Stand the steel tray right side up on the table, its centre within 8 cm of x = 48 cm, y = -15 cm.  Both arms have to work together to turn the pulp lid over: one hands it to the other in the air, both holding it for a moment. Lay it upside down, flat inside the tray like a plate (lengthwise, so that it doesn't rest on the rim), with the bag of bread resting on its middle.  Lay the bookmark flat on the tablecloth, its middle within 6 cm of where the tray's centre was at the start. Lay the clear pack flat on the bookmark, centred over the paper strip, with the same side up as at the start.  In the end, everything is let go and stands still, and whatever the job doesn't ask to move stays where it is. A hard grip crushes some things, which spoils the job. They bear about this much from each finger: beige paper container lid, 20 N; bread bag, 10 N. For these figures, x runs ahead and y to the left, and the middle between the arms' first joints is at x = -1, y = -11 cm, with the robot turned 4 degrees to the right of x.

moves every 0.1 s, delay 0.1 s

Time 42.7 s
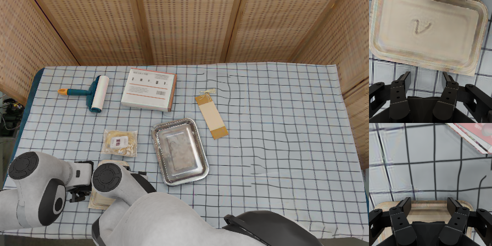C568 R445719267489599501492501400060e516573222 L410716270506600497509496400050e414558214

R496511494 L512495494485503497500
R496511494 L511495495485503496500
R496511494 L511496495484502495500
R496511494 L512497496486505495500
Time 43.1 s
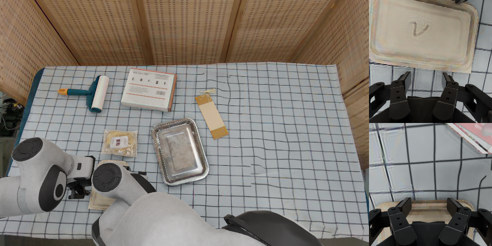C568 R445719267489599501492501400060e516573222 L411714269506599484506484402050e415558215

R497510494 L511497497487508494500
R498510494 L509498497489513494500
R498510494 L506498496489518494500
R498510494 L502497496488522493500
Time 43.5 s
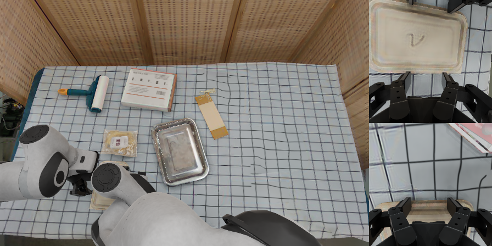C568 R445719267489599501492501400060e515574222 L414714270509596473498473404050e411559217

R498510494 L499495496486525493500
R498510494 L498496497489519494500
R498510494 L499497498493512496500
R498510494 L500499496495507497500
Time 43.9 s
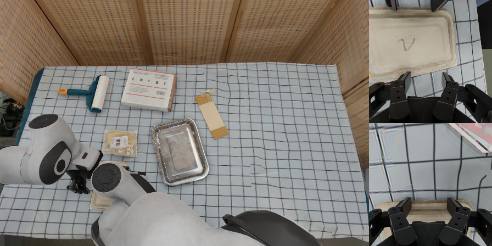C568 R445719267489599501492501400060e515574222 L414713270507593463478465409050e407561219

R498510494 L499499494496504498500
R498510494 L498499493497503498500
R498510494 L498498493497503499500
R498510494 L498498495498502499500
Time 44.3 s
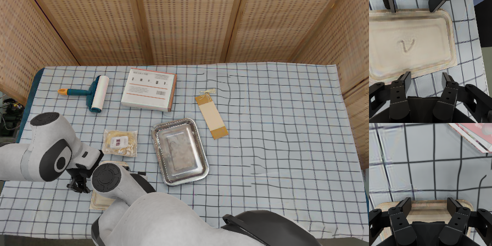C568 R445719267489599501492501400060e515574222 L415713270507592461475464410050e406562220

R498510494 L499498497
R498510494 L500498498
R498510494
R498510494
